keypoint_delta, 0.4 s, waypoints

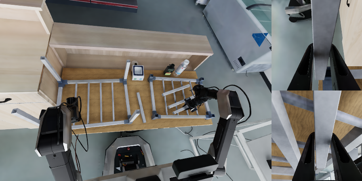R 541 863 289, -15 99 -7, 41 0 -91, 20. L -347 740 115, -91 37 -18, -11 18 98, 20. Camera 947, 16 89 42, 98 -18 0

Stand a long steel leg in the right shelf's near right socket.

R500500500508500482492500518 L498512502502495480497502519
